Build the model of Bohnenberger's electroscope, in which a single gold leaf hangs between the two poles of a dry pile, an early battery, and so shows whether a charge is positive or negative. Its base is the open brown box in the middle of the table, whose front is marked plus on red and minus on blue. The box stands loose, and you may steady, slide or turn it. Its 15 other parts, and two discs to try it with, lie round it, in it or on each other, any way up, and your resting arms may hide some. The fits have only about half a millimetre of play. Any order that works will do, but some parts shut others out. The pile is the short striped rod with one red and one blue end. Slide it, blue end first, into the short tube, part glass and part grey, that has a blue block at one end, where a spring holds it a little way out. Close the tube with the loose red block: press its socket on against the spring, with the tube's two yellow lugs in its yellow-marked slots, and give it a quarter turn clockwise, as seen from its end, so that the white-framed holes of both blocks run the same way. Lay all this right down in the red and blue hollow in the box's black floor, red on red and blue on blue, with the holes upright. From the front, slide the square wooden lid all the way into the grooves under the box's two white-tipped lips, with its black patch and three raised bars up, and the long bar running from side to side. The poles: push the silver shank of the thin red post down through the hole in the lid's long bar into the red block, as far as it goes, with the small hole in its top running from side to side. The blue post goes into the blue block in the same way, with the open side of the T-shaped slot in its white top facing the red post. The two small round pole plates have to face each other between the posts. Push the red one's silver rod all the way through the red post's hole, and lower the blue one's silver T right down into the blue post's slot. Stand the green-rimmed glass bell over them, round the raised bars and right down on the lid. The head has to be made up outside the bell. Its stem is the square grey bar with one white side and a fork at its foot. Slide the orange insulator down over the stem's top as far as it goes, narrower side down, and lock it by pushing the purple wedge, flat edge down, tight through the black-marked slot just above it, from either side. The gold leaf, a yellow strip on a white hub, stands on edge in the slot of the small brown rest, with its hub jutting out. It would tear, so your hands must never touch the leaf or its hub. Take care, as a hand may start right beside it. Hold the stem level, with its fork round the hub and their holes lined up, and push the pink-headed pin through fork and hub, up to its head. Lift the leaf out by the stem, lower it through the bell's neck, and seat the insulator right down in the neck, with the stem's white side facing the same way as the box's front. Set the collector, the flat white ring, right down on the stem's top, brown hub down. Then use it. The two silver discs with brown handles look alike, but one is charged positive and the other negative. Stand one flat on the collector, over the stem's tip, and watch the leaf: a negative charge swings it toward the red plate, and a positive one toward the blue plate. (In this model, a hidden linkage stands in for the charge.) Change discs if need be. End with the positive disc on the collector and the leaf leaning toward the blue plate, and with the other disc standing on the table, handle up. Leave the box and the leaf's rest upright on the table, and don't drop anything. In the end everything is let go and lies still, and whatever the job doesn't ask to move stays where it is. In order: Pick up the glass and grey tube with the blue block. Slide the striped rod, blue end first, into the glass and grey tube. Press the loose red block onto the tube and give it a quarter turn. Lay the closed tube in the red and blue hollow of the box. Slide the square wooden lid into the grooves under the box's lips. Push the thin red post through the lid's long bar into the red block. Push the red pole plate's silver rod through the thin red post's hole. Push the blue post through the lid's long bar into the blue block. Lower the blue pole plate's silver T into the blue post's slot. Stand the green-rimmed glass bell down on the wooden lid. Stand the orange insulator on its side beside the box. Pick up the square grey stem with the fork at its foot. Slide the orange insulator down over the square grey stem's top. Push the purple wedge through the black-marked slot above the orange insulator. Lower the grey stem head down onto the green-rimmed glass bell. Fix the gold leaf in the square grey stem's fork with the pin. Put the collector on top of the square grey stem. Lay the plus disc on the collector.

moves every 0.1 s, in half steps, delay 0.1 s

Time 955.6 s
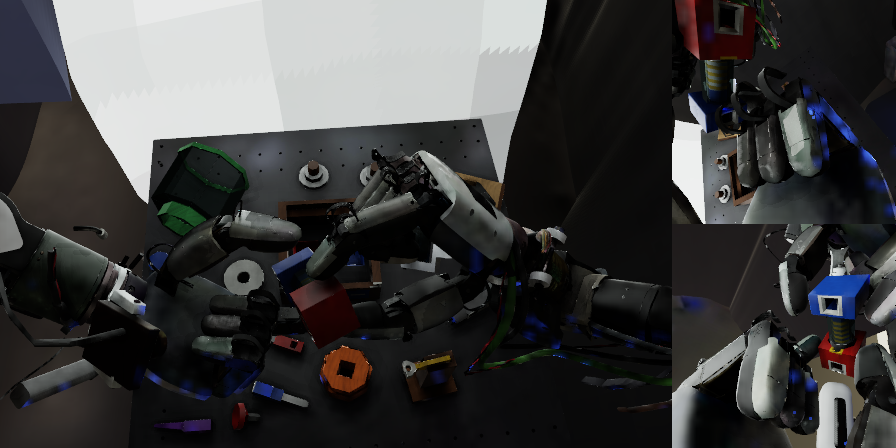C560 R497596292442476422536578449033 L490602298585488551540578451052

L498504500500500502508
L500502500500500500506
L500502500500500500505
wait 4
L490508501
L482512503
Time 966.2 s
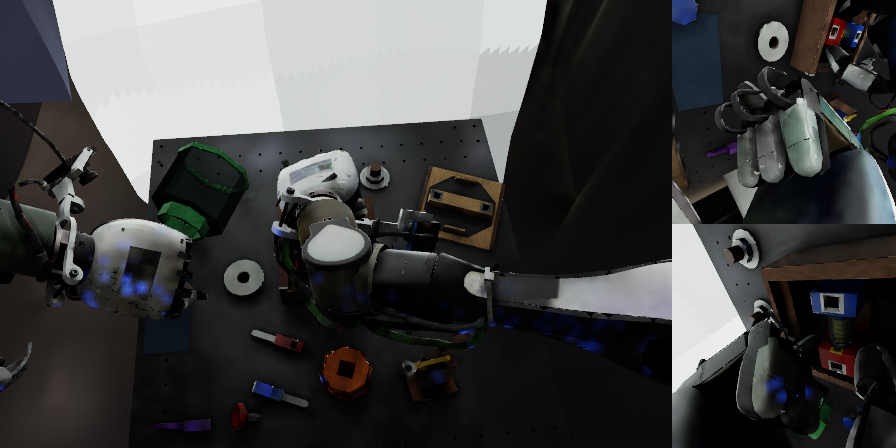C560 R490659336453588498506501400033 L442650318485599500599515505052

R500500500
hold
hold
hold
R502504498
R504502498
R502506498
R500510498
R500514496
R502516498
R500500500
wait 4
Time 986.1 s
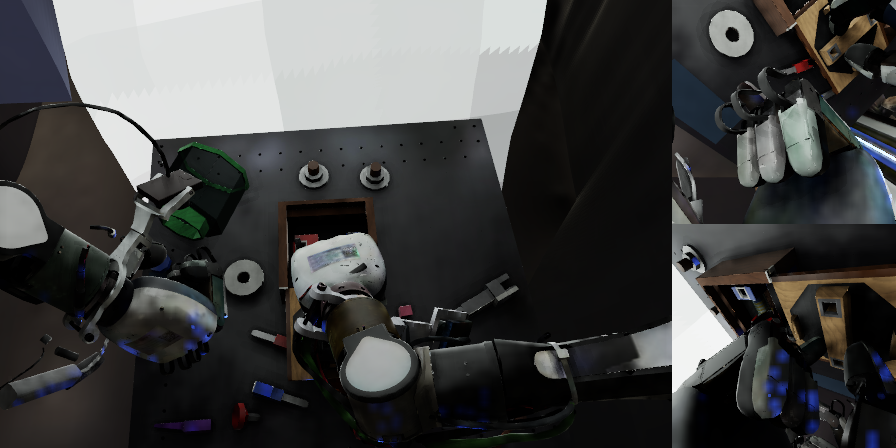C560 R493656308443582493507496400017 L454647319482583553575546453052

R497498512
R499498512
R499498512
R499498508
R500498506
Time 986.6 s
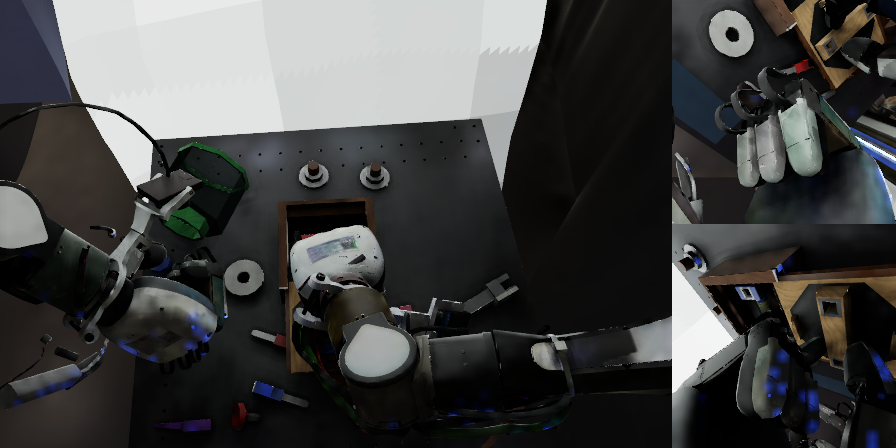C560 R493656310443582493507496400017 L454647319482583553575546453052

hold
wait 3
R498498504
R498500506
R499500510
R499500514
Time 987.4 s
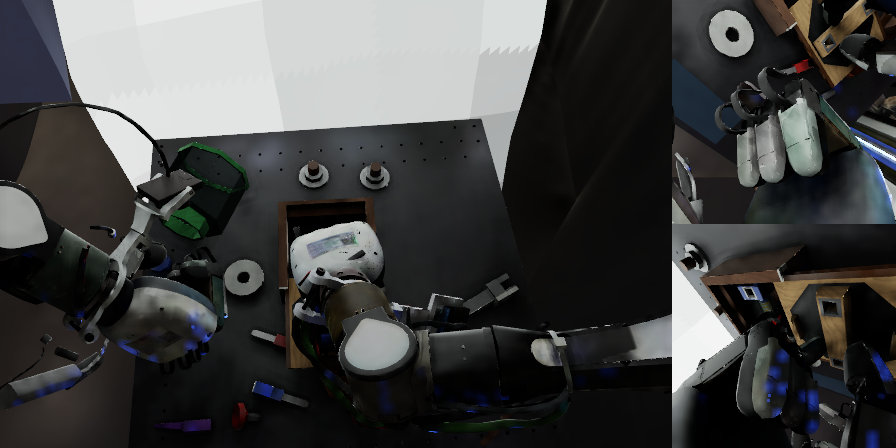C560 R493656311443582493507496400017 L454647319482583553575546453052

R499500514
R499500514
R499500514
R499500512
R499500514
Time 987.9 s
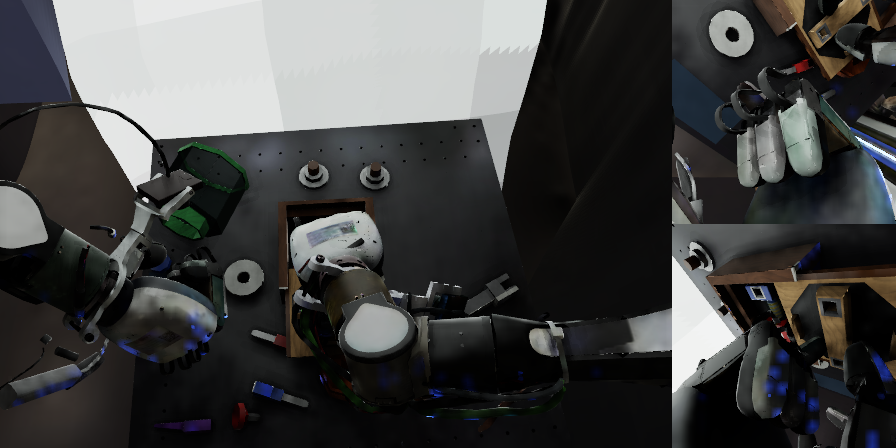C560 R492656314443582493507496400017 L454647319482583553575546453052

R499500514
R499500512
R499500514
R499500516
R499500514
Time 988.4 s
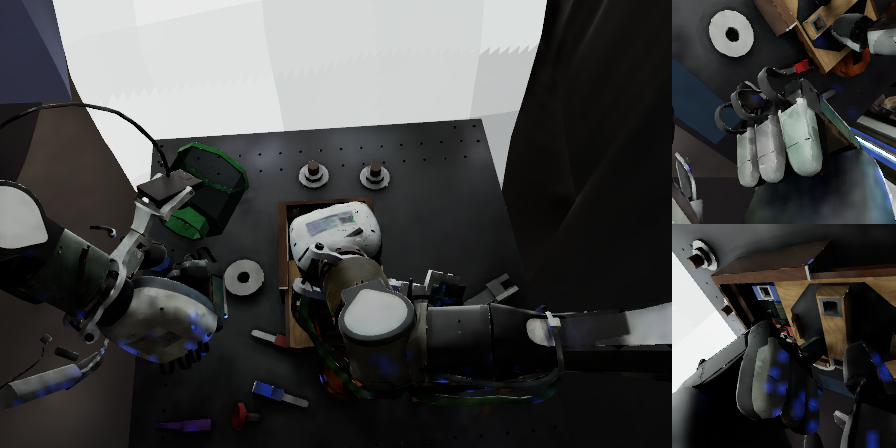C560 R492656318443582492507496400016 L454647319482583553575546453052

R499500514
R499500514
R499500514
R499500514
R499500514
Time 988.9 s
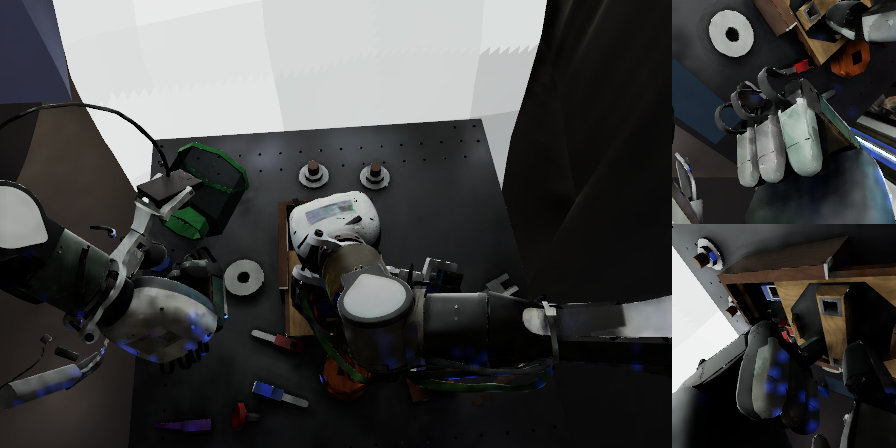C560 R492656321443582493507496400016 L454647319482583553575546453052

R499500512
R499500514
R499500514
R499500514
R499500514
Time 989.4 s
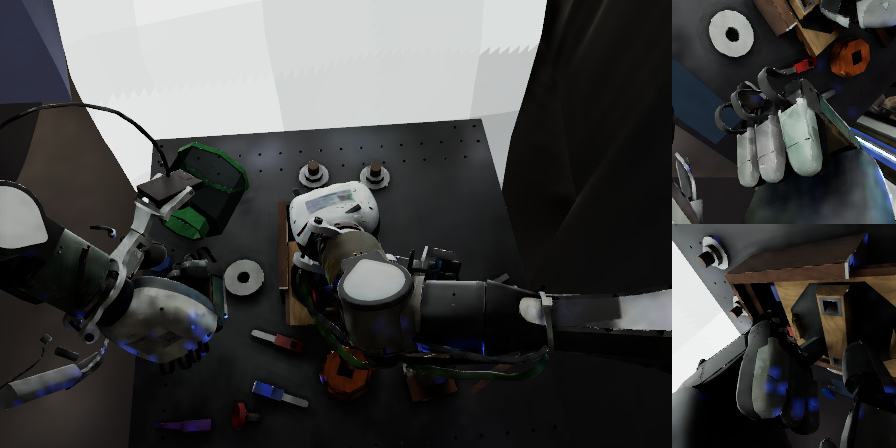C560 R492656324443582493507496400016 L454647319482583553575546453052

R499500514
R499500512
R499500514
R499500514
R499500512
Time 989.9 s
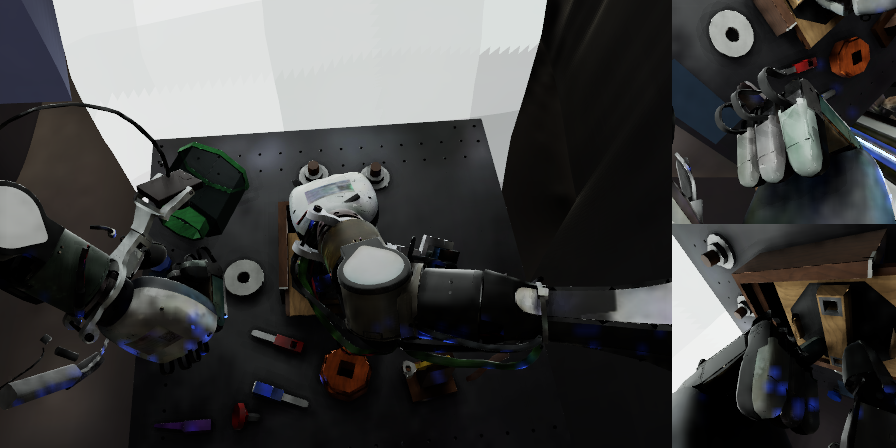C560 R492656327443582493507496400015 L454647319482583553575546453052

R499500512
R499500514
R499500514
R499500514
R499500514
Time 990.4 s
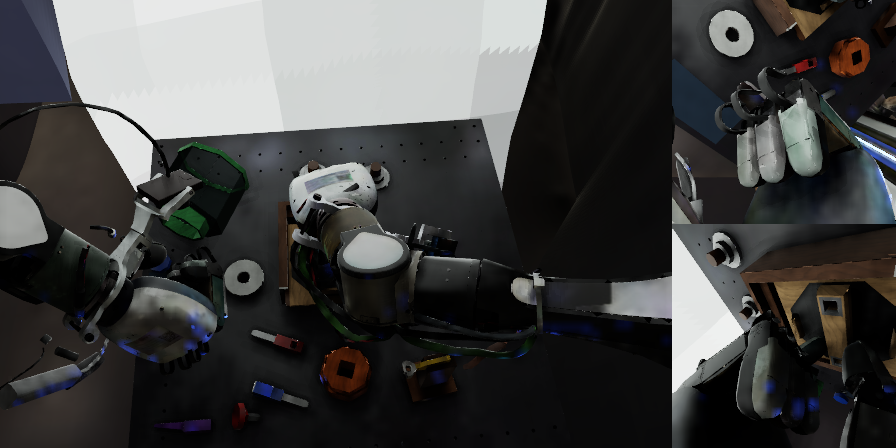C560 R491656330443582493507496400015 L454647319482583553575546453052

R499500512
R499500514
R499500516
R499500514
R497500512
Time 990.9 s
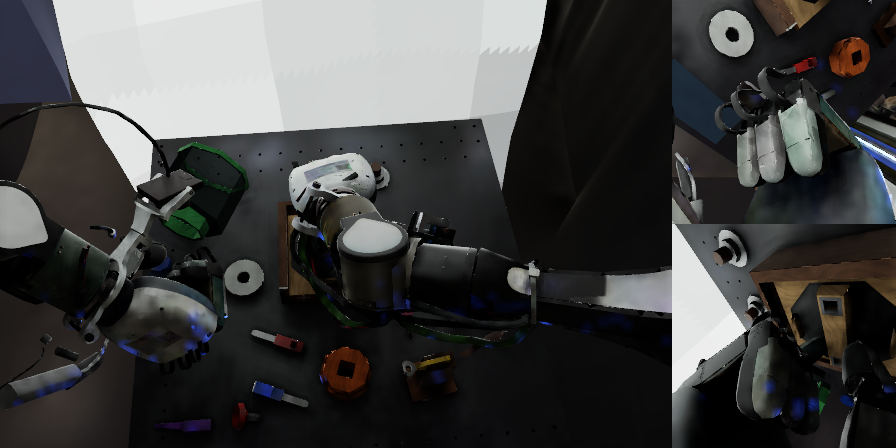C560 R491656333443582493507496400015 L454647319482583553575546453052

R499500514
R499500514
R499500514
R499500514
R499500516
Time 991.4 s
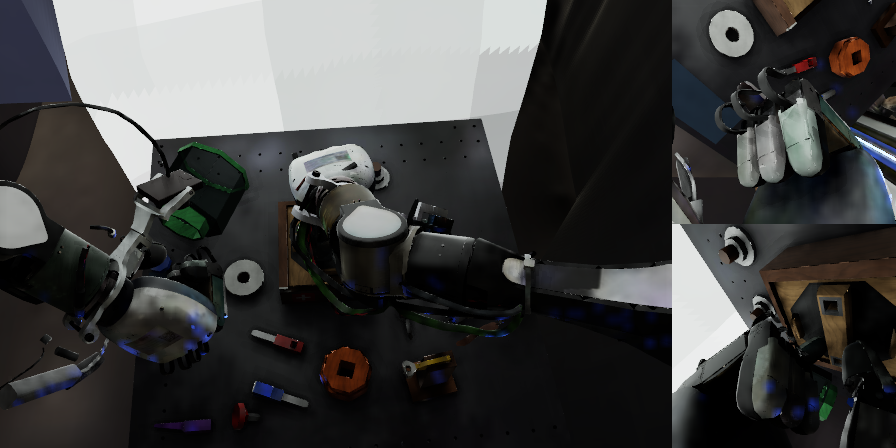C560 R491656336443582492507495400015 L454647319482583553575546453052

R499500514
R500500500500500500490
R500500500
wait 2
R500500500500500500522 L488498499492486495500
R500500502500500500522 L476496498483472491500
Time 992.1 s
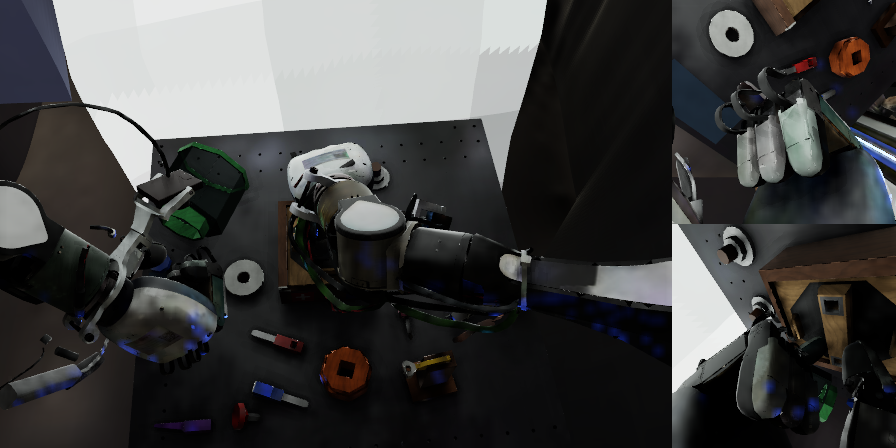C560 R491656336444582491507494400015 L453647318481584550577544454052

R500500502500500500515 L468492500481468489500
R500502500500500500511 L462492503483466491500
R498472498498502502508 L462494503483466491500
R496442498496504506506 L464494501483468489500
R496452500498504506506 L476496502490480493500
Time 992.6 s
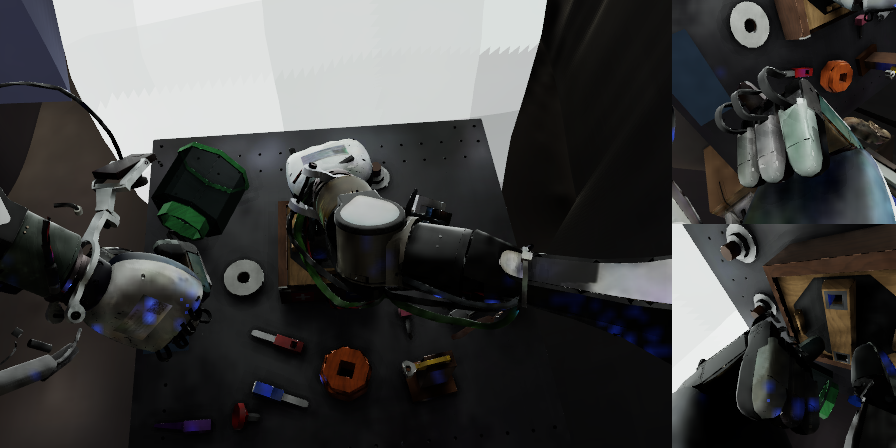C560 R490653336443582491507494400027 L447646318478593531591531471051

R496462502493514514505 L474496502488478495500
R494470498484522521505 L472496500483472491500
R490472495480526523505 L466494501483468489500
R490476499480526523505 L462494503483466491500
R492490493478526522505 L464494501481466491500
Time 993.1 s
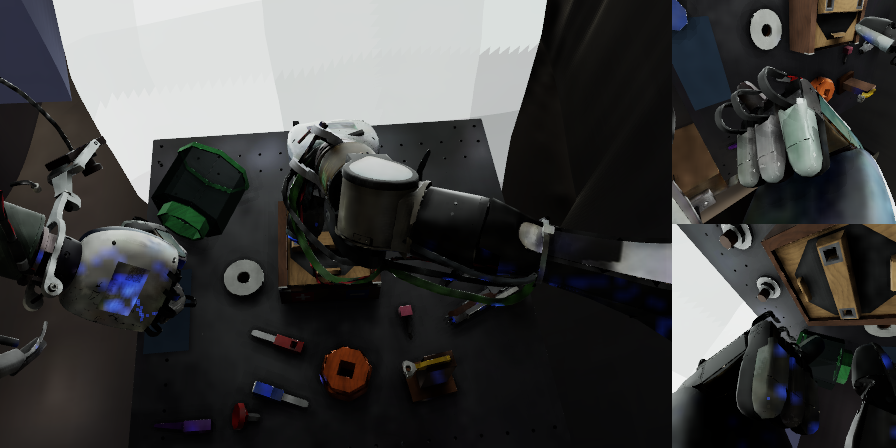C560 R487643336430571492495484401027 L441645318481597512597520490051

R491498487478526522500 L466494501481466491500
R493504483476526520500 L476498502490480495500
R495508482475526518500 L490500503
R495508484475526516500
R495508484475526516500
